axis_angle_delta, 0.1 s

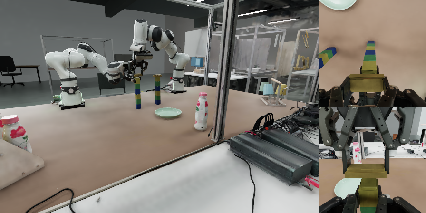R 324 -111 210, 96 0 -27, 0 -100 0, 32. L 333 -108 257, -24 0 -97, -1 -100 0, 63. Camera 1441 -610 386, -81 51 -29, 53 85 0

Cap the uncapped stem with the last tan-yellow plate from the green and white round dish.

right position: -0.1 0.0 -0.4; rotation: -0.23 0.96 0.16 1.3; gripper: 0.0
left position: 0.0 0.0 -0.4; rotation: 0.54 -0.77 0.34 0.4; gripper: 2.2
